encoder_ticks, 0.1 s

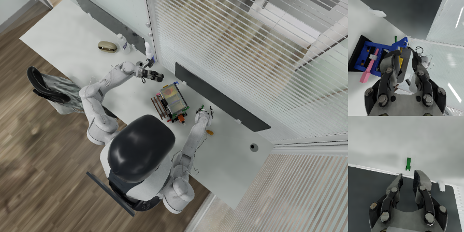R joints -59 -98 78 -77 86 12 -73, 530 -79 63, 42 16 -90, -44 90 -4, 23. L joints 56 -30 -51 -72 -55 -7 -52, 504 309 212, 54 -78 -31, 19 -24 95, 24. Camera 139 -96 1312, 17 13 -98, 63 -77 1
1377,938,2934,1170,3024,2184,1215,23,2683,1708,1473,1232,1426,1971,1454,24

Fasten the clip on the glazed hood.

1407,925,2952,1221,3029,2162,1205,24,2683,1708,1473,1232,1426,1971,1454,24
